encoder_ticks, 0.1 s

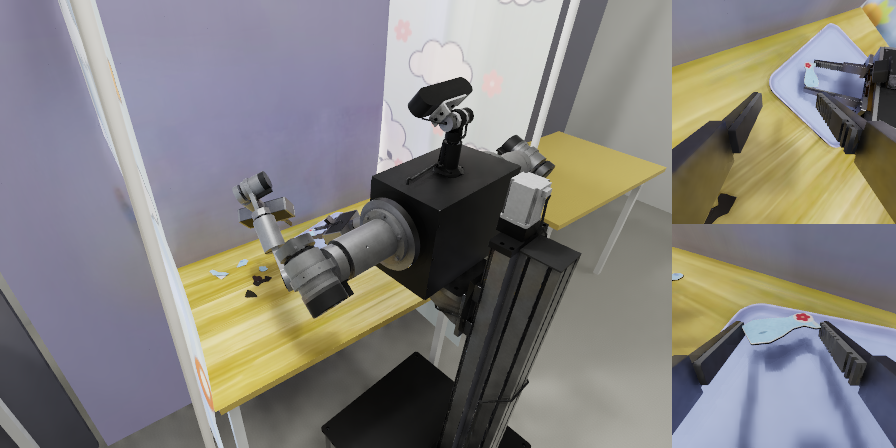R joints 112 -108 -91 -68 15 34 -35, 564 -50 42, 80 39 -47, 43 -90 -1, 62. L joints -125 -113 98 -87 -15 96 13, 555 86 146, 29 -59 -75, -63 -71 32, 44. Camera -445 691 940, 63 -53 -56, -65 -76 0
3318,821,1016,1270,2213,2434,1651,62,628,759,3166,1058,1876,3141,2195,44

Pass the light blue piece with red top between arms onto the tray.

3318,825,1014,1274,2217,2431,1649,51,673,781,3202,1026,1991,3211,2074,44
